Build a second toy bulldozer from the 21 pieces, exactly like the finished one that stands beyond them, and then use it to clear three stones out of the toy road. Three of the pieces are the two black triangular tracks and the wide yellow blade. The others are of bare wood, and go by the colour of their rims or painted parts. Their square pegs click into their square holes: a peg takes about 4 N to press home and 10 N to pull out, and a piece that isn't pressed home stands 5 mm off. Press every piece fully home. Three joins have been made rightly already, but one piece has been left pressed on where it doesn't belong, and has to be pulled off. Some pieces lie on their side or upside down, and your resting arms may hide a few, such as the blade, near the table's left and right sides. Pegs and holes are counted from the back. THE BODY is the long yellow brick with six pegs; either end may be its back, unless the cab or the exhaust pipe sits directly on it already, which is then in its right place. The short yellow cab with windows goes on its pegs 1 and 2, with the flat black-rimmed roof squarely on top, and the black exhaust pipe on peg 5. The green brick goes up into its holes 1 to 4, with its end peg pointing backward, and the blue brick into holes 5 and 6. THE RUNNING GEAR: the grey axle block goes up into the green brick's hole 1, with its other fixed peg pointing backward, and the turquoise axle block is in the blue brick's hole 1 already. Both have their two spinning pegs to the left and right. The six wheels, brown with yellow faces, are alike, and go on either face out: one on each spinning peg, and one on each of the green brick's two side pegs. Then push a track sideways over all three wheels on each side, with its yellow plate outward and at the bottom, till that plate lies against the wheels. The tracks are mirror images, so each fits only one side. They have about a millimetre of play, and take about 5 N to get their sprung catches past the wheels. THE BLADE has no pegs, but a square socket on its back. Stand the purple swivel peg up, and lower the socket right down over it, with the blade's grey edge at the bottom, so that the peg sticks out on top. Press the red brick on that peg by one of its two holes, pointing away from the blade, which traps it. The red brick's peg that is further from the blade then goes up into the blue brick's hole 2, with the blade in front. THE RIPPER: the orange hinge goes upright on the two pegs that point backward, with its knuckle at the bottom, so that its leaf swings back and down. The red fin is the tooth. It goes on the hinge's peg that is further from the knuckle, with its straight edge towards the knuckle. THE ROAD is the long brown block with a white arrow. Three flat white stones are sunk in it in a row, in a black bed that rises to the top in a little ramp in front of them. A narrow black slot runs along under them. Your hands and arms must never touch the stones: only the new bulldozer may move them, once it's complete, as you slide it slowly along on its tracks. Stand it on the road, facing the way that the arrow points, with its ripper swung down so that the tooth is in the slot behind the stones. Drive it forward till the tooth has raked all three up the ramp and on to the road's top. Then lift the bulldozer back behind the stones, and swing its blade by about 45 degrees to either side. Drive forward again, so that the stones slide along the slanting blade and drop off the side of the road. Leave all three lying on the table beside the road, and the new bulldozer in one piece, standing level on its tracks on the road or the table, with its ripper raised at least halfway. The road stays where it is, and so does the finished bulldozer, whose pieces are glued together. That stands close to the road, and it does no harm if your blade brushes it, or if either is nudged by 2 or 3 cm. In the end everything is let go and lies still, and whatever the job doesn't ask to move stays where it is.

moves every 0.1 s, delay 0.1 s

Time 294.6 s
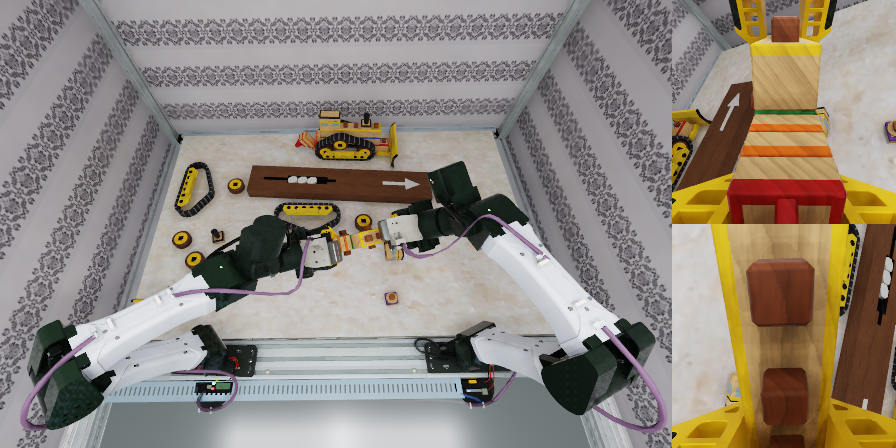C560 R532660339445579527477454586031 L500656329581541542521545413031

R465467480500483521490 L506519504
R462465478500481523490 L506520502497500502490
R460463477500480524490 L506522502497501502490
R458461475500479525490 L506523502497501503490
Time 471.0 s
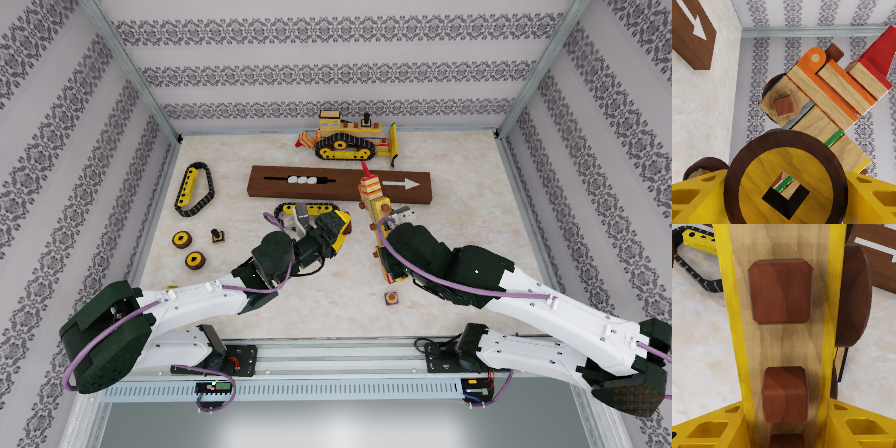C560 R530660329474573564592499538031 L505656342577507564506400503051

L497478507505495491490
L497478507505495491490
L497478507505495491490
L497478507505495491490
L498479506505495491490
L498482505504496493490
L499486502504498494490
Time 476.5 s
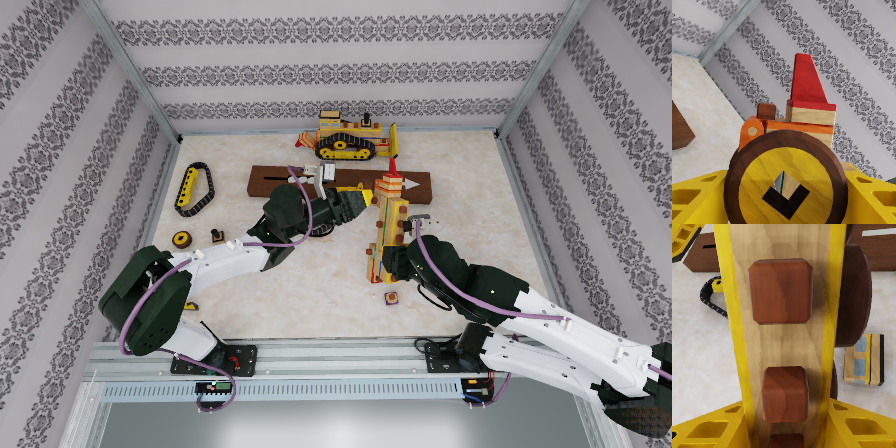C560 R531662329461561569592531525031 L515645356589499545530428438051

R498496500
R498496500
R498496500
R498496500
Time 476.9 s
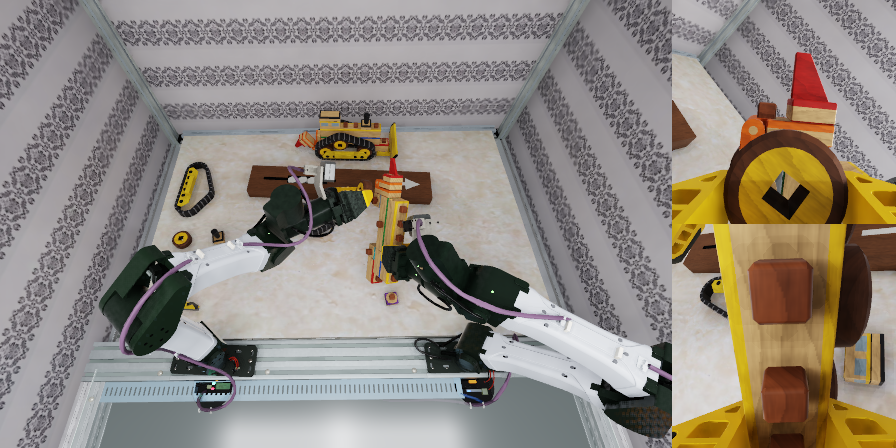C560 R531662329461561569592532524031 L515645356589499545531428438051

R498496500
R498496500
R499497500
R499497500
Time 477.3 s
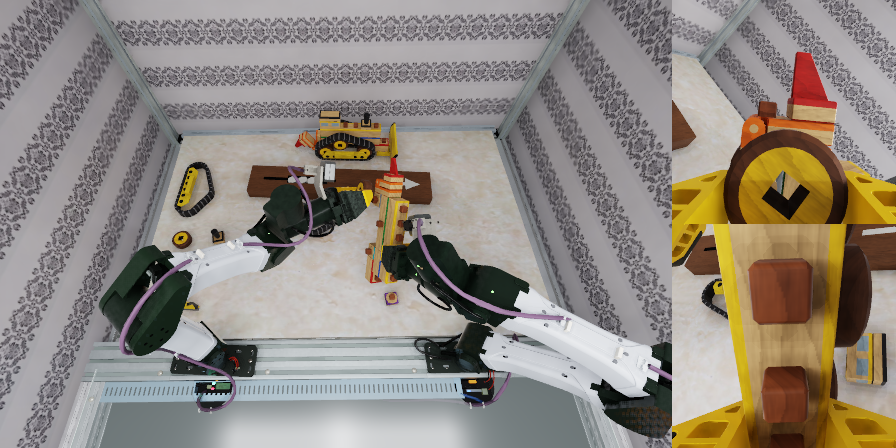C560 R530661329460560569591533524031 L515645356589499545531428437051

R499497500
R499498500
R500498501
R500498501
R500498500
R499498500
R499498500
hold
R500498500
R500498500
R500498500
R500498501
hold
hold
R499498500
R499498500
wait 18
L501505500500497501490
L503508500500493501490
L502509500500493501490
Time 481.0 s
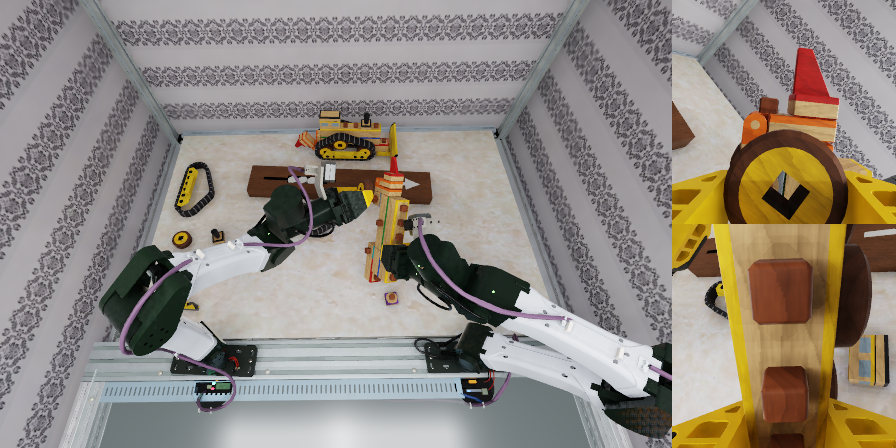C560 R530661329460560569591534524031 L516645355590499544530428437051

L500512503500490501490
L496515506500488502490
L495518506500488503490
L494521504499488503490
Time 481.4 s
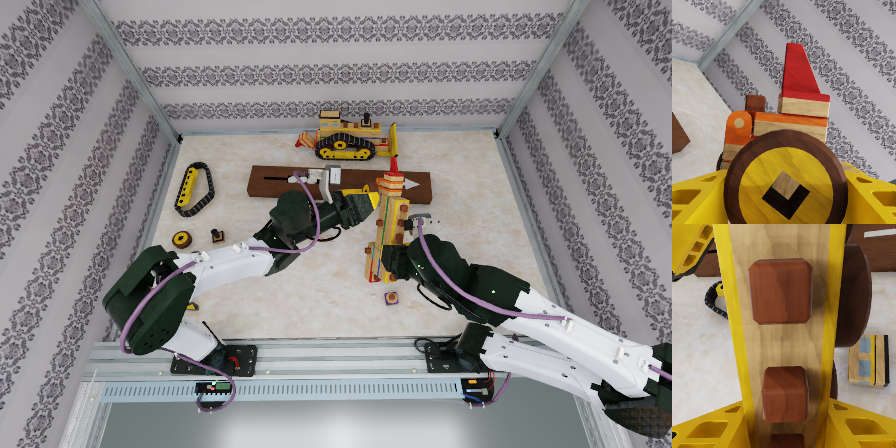C560 R530661329460560569591534524031 L518645354587497549533429438051

L493522504499487504490
L493522504499487504490
L492519504499490503490
L491516505499492503490
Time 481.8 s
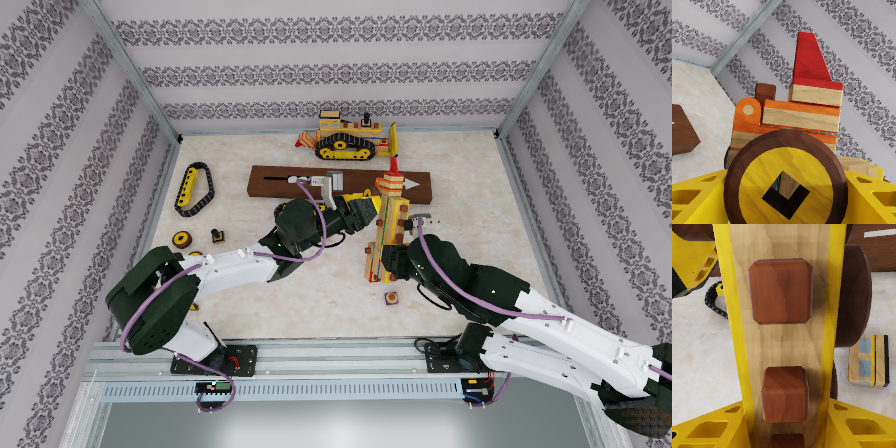C560 R530661329460560569591534524031 L519648354584498555537429440051

L491514505499493503490
L492513504499494503490
L493513503499495503490
L493513503499496503490
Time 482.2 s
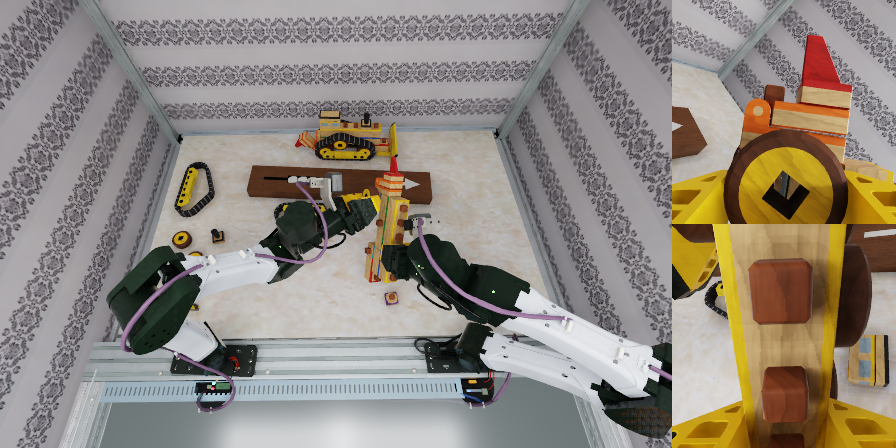C560 R530661329460560569591533524031 L518648354582498557539429441051

L493513502499496503490
L493513502499497503490
L493513502499497503490
L493513502499497503490
L493513502499497502490
L494513502499497502490
L494511503499497502490
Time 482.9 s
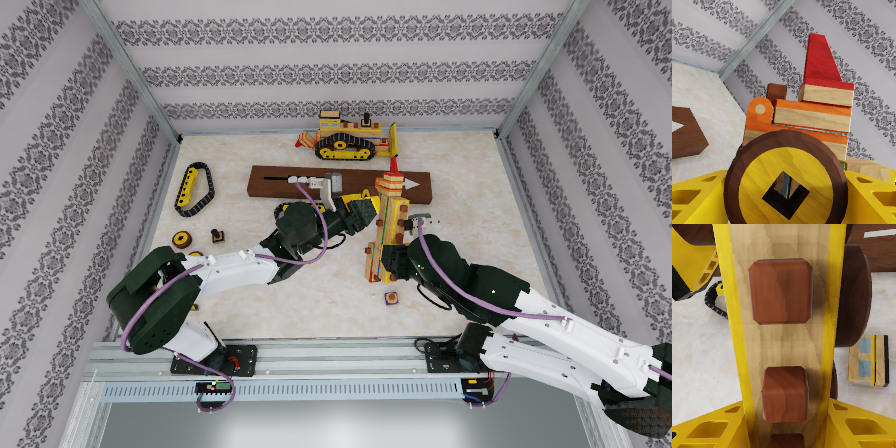C560 R530661329460560569591533524031 L518649354582499557540429441051

L495509503499497502490
L495508503499497502490
L495508503499497502490
L495508503499497502490
L494508503499497502490
L495508503499497502490
L495508502499497502490
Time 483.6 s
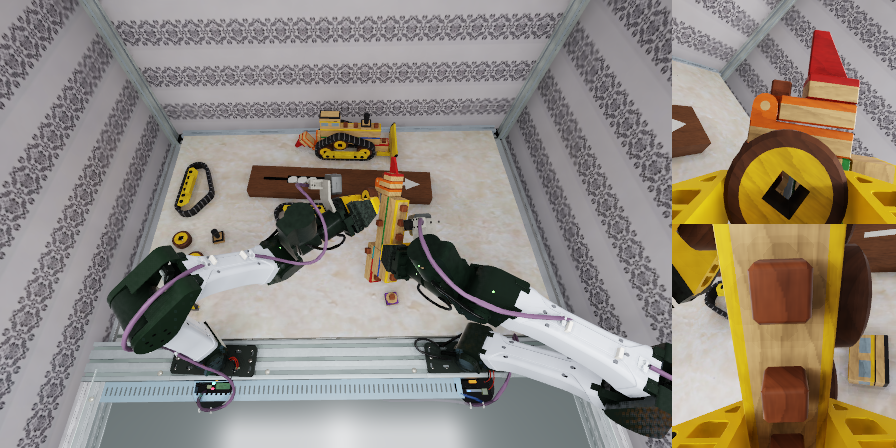C560 R530661329460560569591533524031 L518649354582499558540430441051

L495507502499497502490
L496507502499498502490
L496507501
L496507501
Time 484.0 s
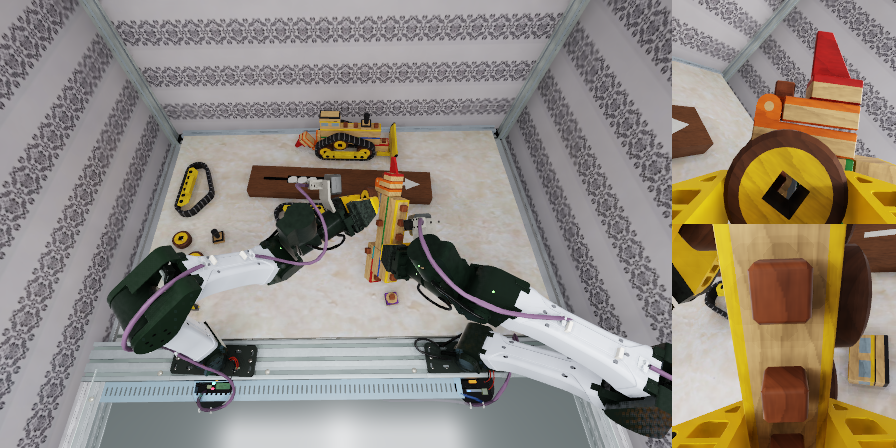C560 R530661329460560569591533524031 L518649355581499558541430442051

L496507501
L496507501
L496507501
L497505501
L498503501
L499501501
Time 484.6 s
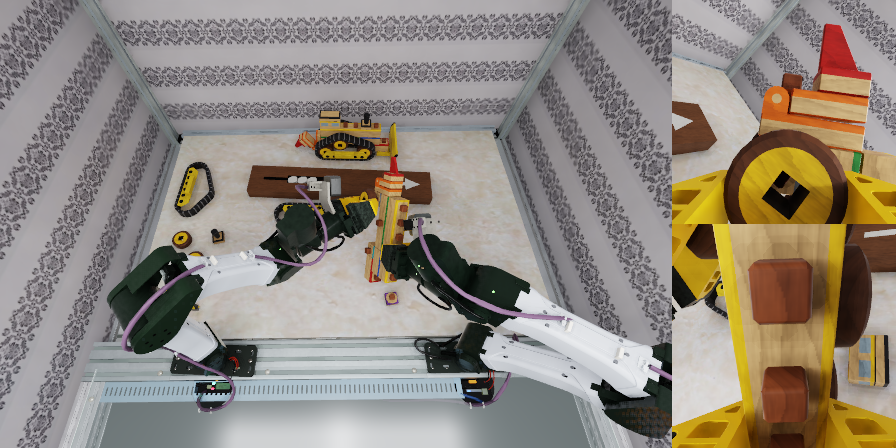C560 R530661329460560569591533524031 L517651354581500558542430442051

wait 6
L499501502501498500490
L498502503501497500490
L498501503
L499501503
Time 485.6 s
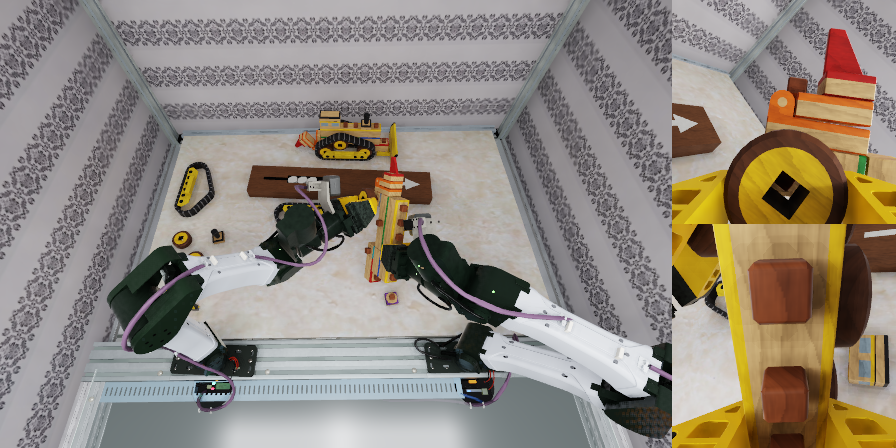C560 R530661329460560569591533524031 L516651355580501561544430443051

hold
hold
hold
L502500500
L502500500501501500490
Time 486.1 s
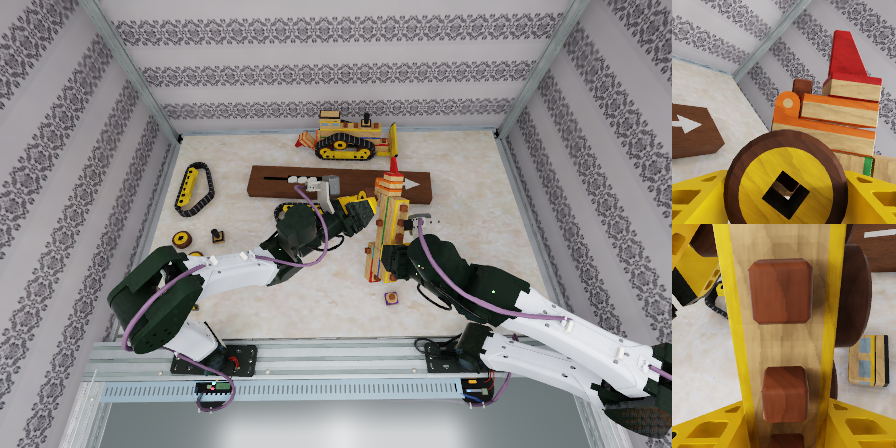C560 R530661329460560569591533524031 L516652356579501561544430444051

L503499500
L504498500
L505497500502502499490
L506496500502503499490
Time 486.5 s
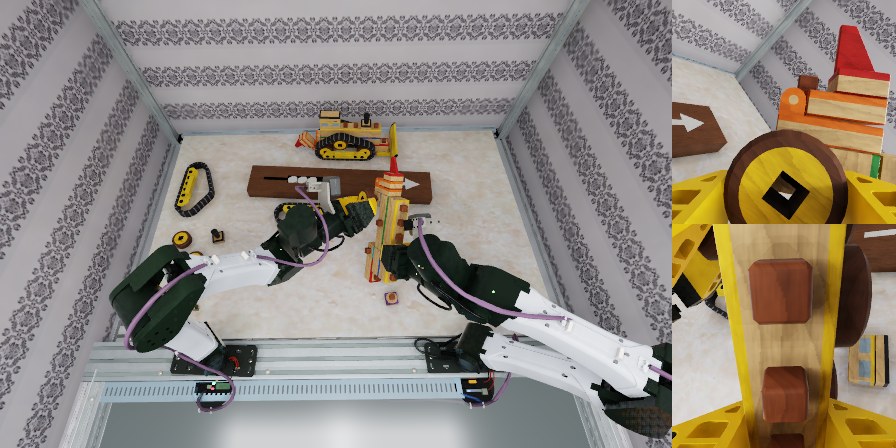C560 R530661329460560569591533524031 L517653356579502561545431444051

L506494500502503499490
L505494500502502499490
L505494499502502499490
L505494499
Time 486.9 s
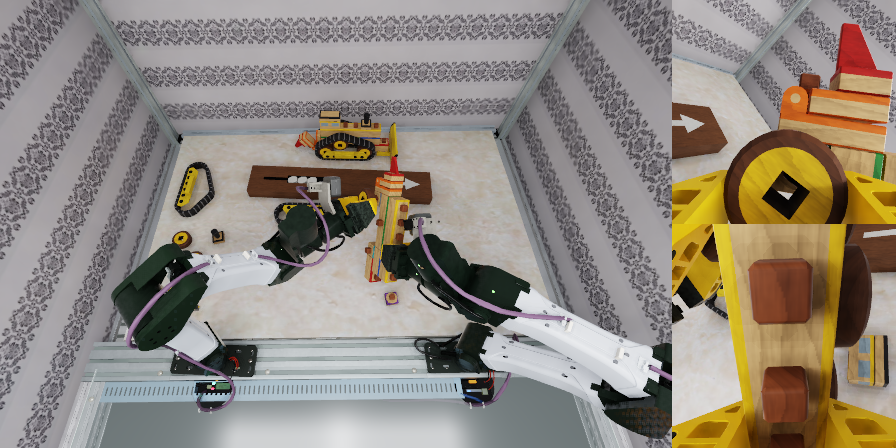C560 R530661329460560569591533524031 L517653356579501561545431443051

L505495500
L505495500
L504494500
L504495499
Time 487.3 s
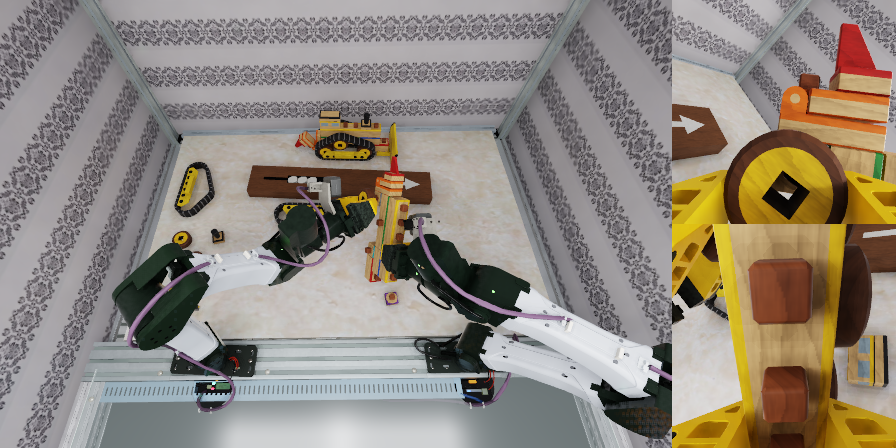C560 R530661329460560569591533523031 L517653356579501561545432443051

L504495499
L504494499
L504495499
L504495499
L504494499
L504494499
L504494499
L504495499
L504494499
L504495499
L504495499
L504495499
L504495499
L504495499
L504495499
L504495499
L504495499
L503495499
L502496499
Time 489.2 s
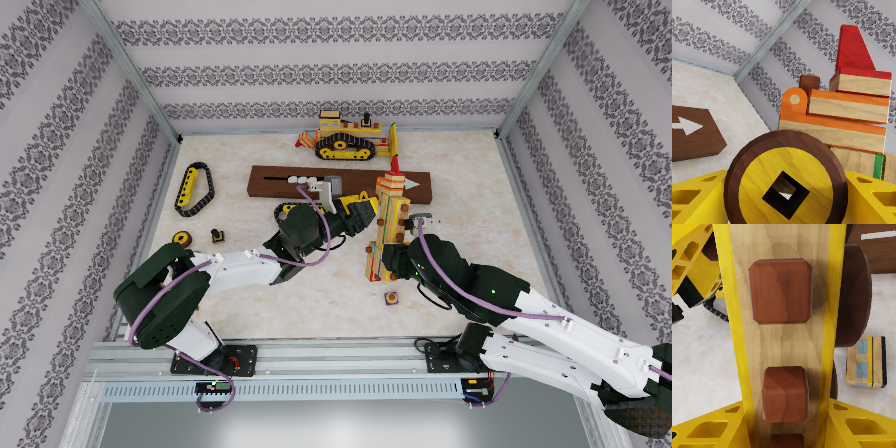C560 R531661329461560570591533523031 L517652356579500561545432442051

L502497498
L501498498
L501497498
L500499499
L499501500500500501490
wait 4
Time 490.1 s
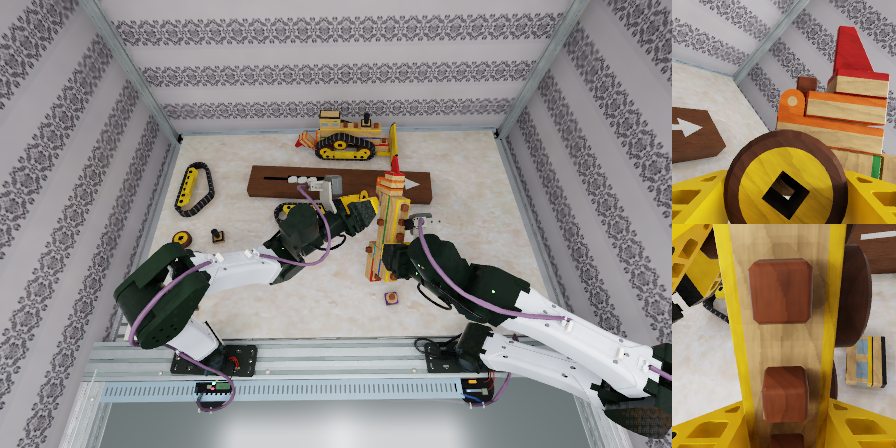C560 R531661329461560570591533523031 L517652356579500561545432442051

L496499499
L492498498
L492498497
L491497495
L488496494
L486496494
L484497494
R502500501 L483501495
R503499502 L483503496
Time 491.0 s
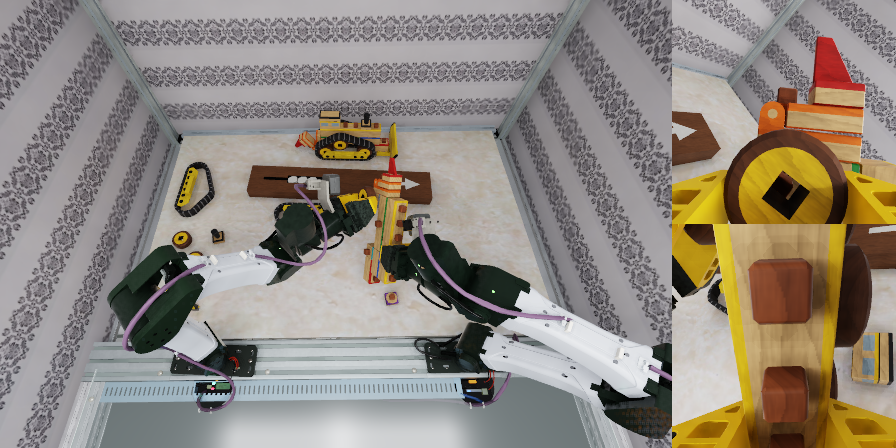C560 R530661328459561568591534525031 L516650355580498560543432440051

R503499502 L485504497
R503499502 L487504498
R503499502 L489504498
R503499502 L489505498
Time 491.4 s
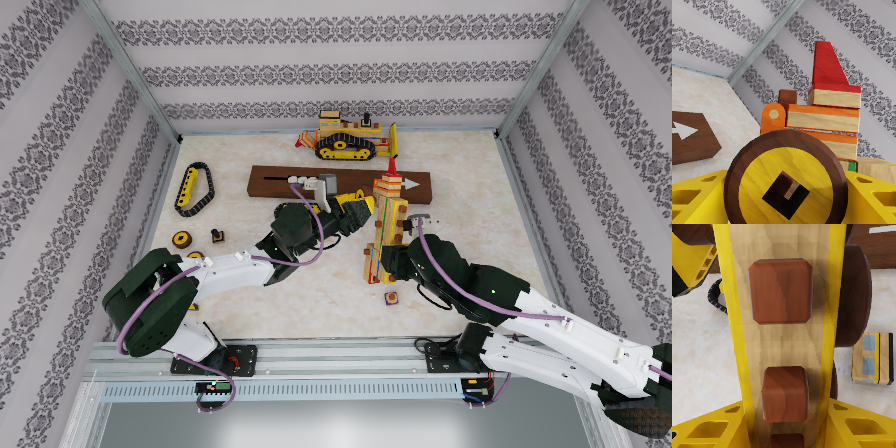C560 R530661328458561568591534525031 L515649355580498559543432440051

R503499502 L489505498
R503499502 L489504498
R503499502 L489504498
R503500502 L489504498
R502500502 L489504498
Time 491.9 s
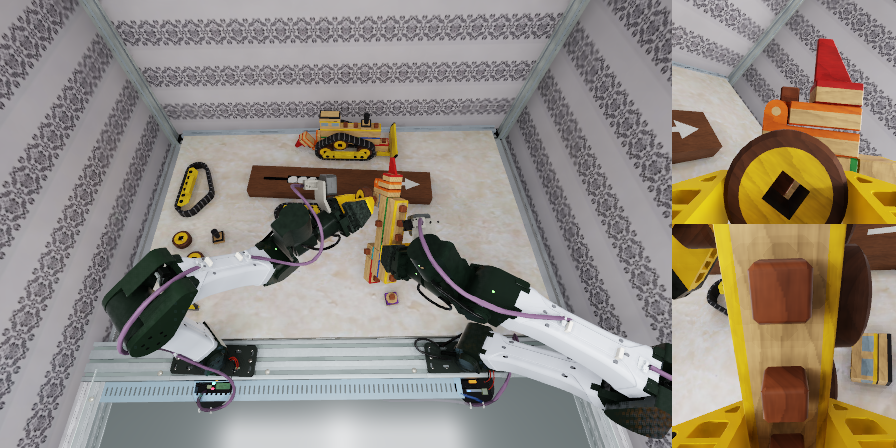C560 R530661328459560568591534524031 L515650355581499559543432440051

R502500501 L489504498
L489504498
L489504498
L492502499
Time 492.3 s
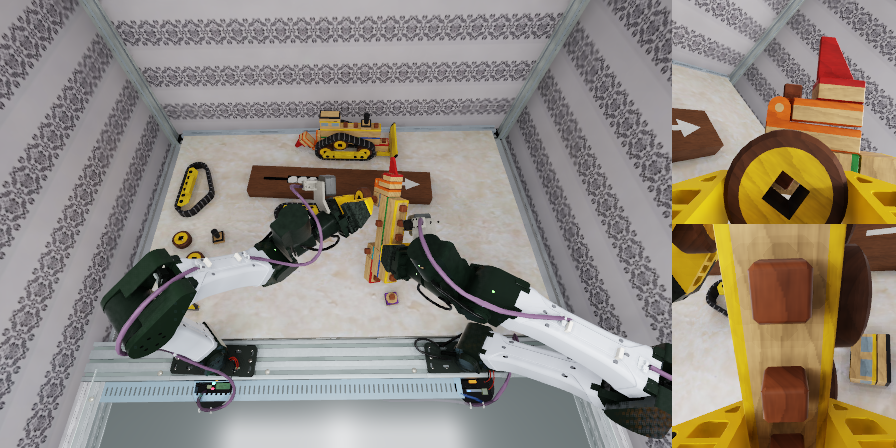C560 R530661329459560569591534524031 L514650354580499560544432441051

L493502500
L494503500
L494502500
L494502500
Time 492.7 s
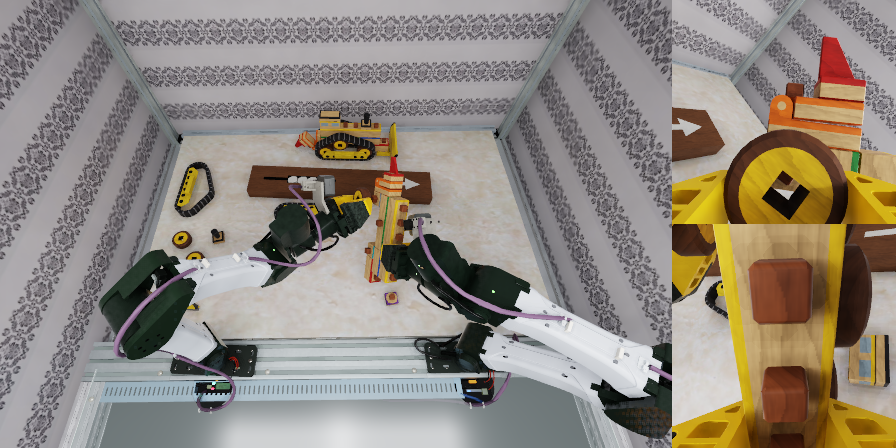C560 R530661329460560569591534524031 L514650354580500560544432441051

L494502500
L494502500
L494502500
L494502500
L494502499
L496501499
L498501500
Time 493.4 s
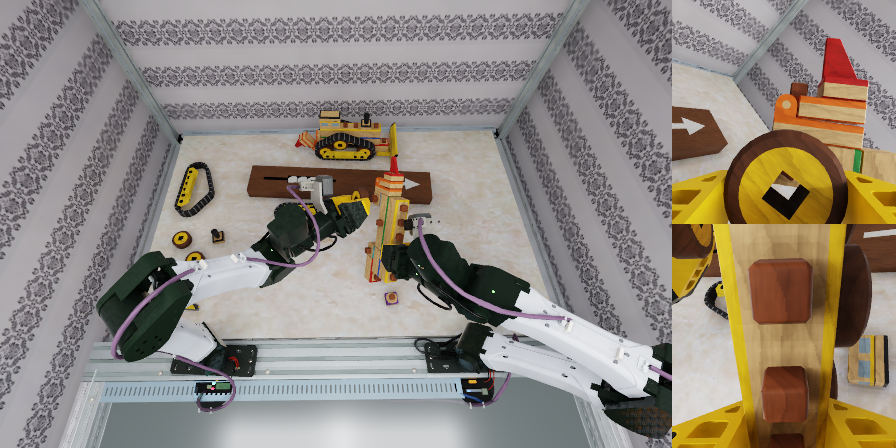C560 R530661329460560569591533524031 L512650354580500560544432441051

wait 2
L496500499
L493499498501500501490
L491498496
L491497495502502501490
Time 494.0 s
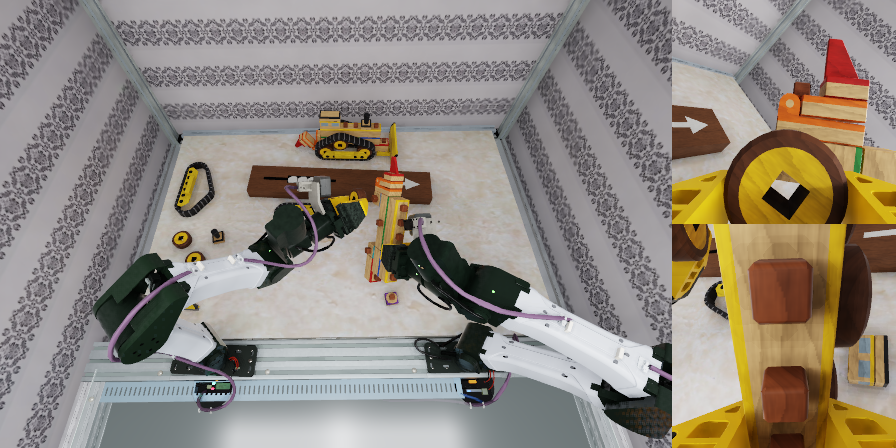C560 R530661329460560569591533524031 L511650354580501561545432442051

L491497495502502502490
L492499495501502502490
L500501498
L508503500
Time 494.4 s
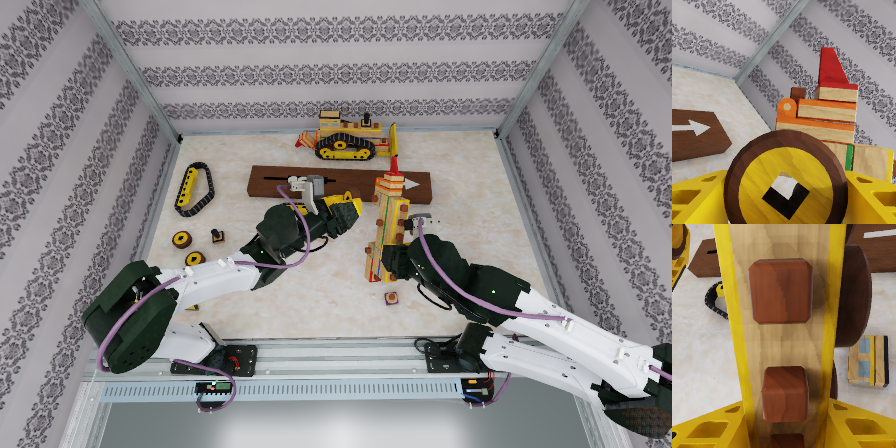C560 R530661329460560569591534524031 L508648353580500560545434440051

L510505502
L512505503499501500490
L514505505
L515504506
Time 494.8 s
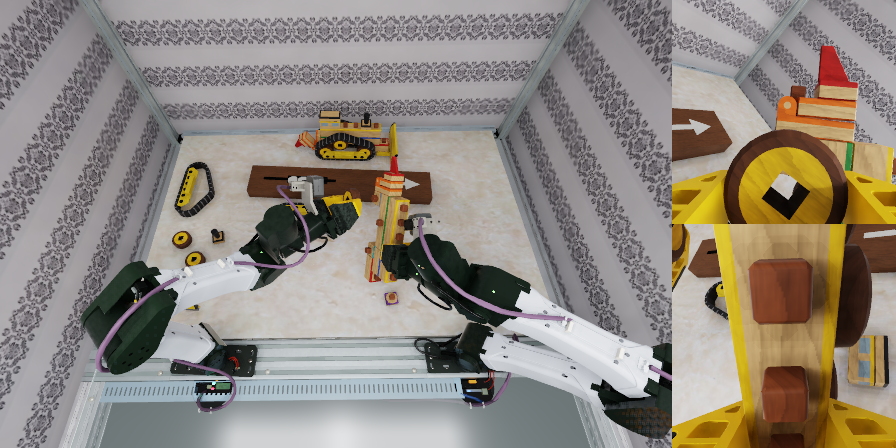C560 R530661329460560569591534524031 L508650353580502560546434440051

L517499506
L518495505501501497490
L518495505501500496490
L515495504501500496490
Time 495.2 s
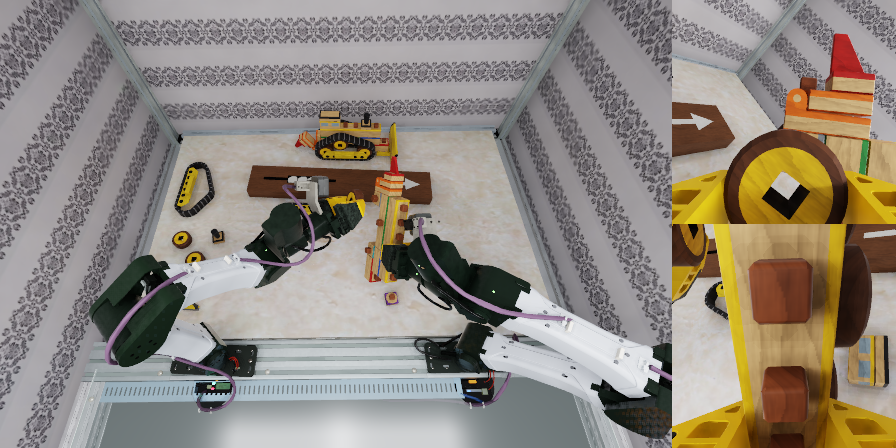C560 R530661329460560569591534524031 L511652354581503559546434441051

L512493503501500496490
L510489503502500495490
L510488503502499495490
L509488503502499495490
L509488503502499495490
L509489503502499495490
L509489503502499495490
L509488504502499495490
L509489503502499495490
L509489503502499495490
L509489504502499495490
L509489503502499495490
L509489503502499495490
L509489503502499495490
L509489504502499495490
L509489503502499495490
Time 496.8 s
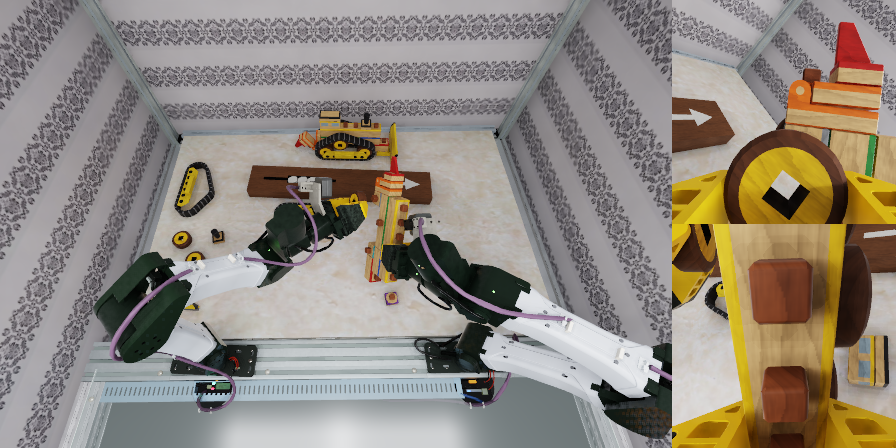C560 R530661329460560569591534524031 L512652354581503558546434441051

L507490503502499496490
L505492503501499497490
L505493503501499497490
L505493503501499497490
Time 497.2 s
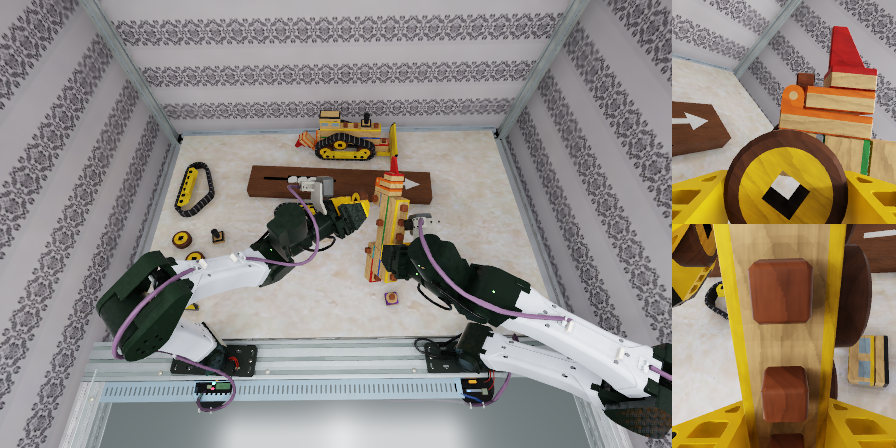C560 R530661329460560569591534524031 L513652354581502558545434440051

L505494503501499497490
L505494503501499497490
L505493503501499497490
L505494503501499497490
L505494503501499497490
L505494503501499497490
L505494503501499497490
L505494503501499497490
L504495502
L503496501
L501497501
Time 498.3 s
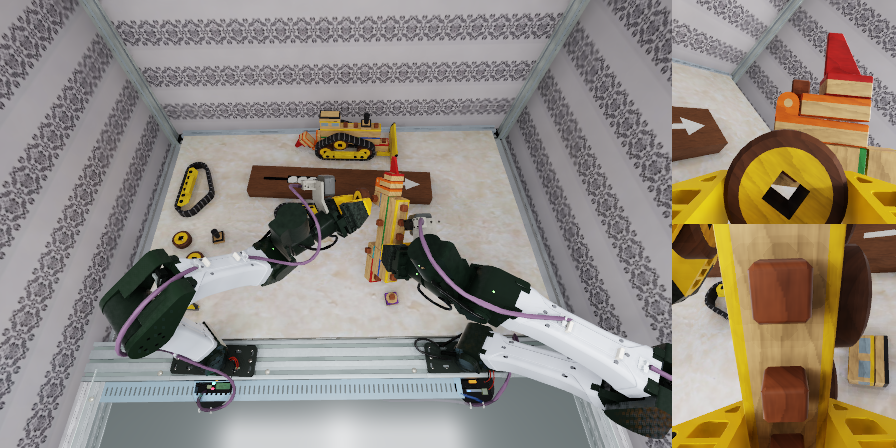C560 R530661329460560569591534524031 L514650355581500559544433440051

hold
hold
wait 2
L503501500499501499490
L506502501
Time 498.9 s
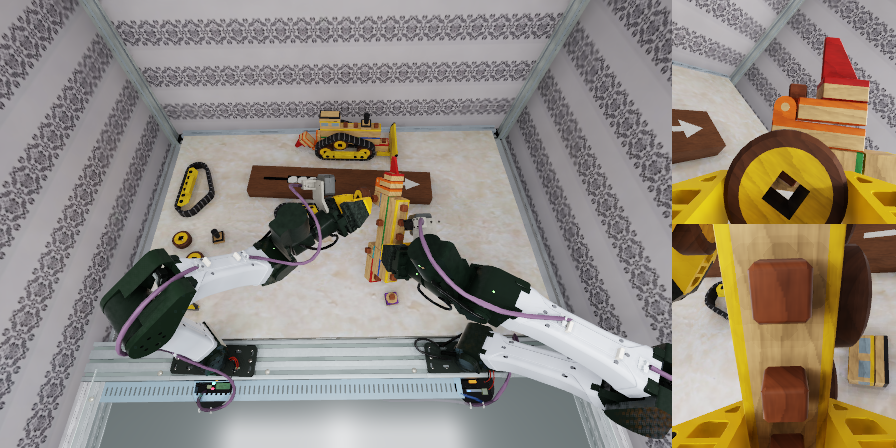C560 R530661329460560569591534524031 L514650355581499559544433440051

L506501500
L507501499498501499490
L507500499
L505501500
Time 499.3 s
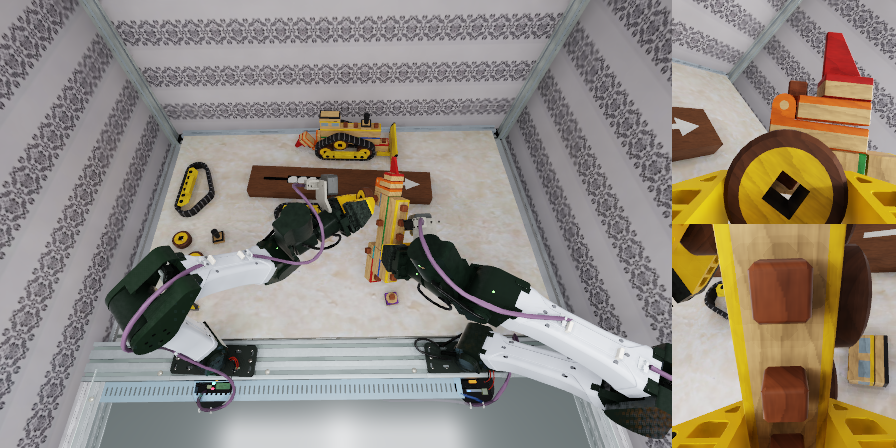C560 R530661329460560569591534524031 L516650355581499558542432440051

L503502500
L500502500
hold
hold
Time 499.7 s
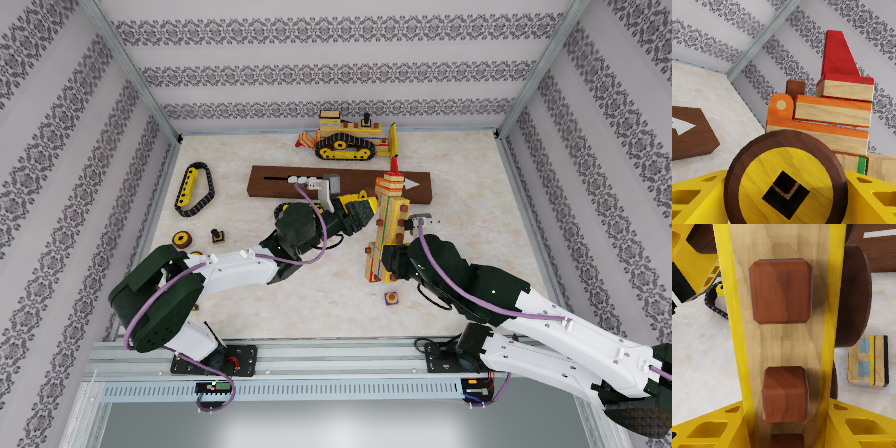C560 R530661329460560569591534524031 L517651355581499558542431441051

L502502500499500499490
L503502500
L503503500
L502501500
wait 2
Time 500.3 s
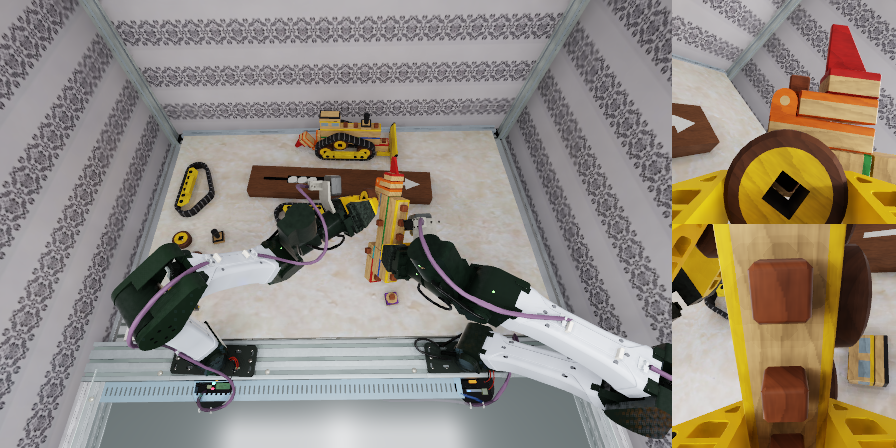C560 R530661329460560569591534524031 L517652356581500558542430442051

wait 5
L502501500
L502501501
L503501501
L502501500
